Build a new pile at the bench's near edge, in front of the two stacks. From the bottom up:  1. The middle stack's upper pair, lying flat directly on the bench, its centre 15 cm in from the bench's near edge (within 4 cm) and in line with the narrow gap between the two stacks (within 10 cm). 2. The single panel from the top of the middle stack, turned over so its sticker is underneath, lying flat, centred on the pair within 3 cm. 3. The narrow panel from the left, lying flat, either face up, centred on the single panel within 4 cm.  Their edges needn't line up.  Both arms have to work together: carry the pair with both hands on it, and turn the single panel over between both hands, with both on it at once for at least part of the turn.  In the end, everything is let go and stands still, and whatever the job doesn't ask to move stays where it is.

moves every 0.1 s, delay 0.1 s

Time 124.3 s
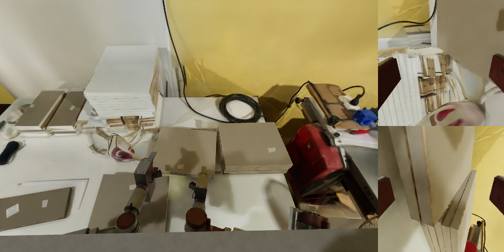C550 R515704347515542590508409541083e581654261 L458684356512536593499593464080e374652254 E500550

R500503499
hold
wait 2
R500502504
R500505507501500499500
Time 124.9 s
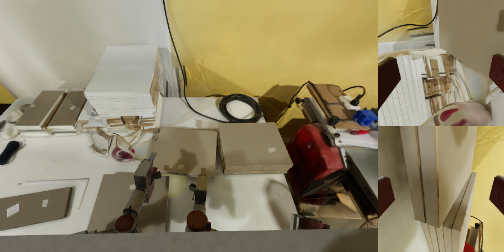C550 R515706347514541590506409541083e580654257 L458685355514534593495594467080e373652252 E500550

R499508512502500499500e488499491
R498509516503500499500e485499489
R499510515
R500508515
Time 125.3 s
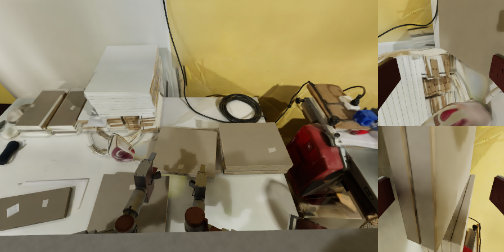C550 R514709352515538591505408538083e576654256 L458685355514534593495594467080e373652252 E500550

R502506515501500500500e491498496
R502505515e489499492
R501505511501500500500
R501502511
